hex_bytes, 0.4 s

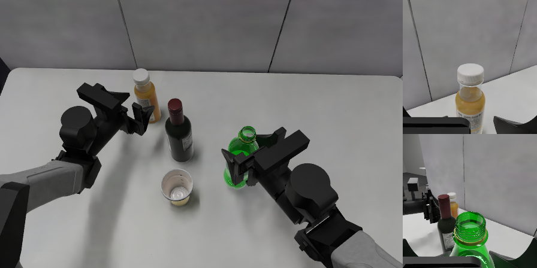R 71 605 289, -55 11 83, 83 0 55, 60. L -162 687 448, 51 11 86, 86 0 -51, 74. Camera 796, -1 89 47, 100 1 0

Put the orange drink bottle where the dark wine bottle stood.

8008008008008008003E881E8089A0800800800063
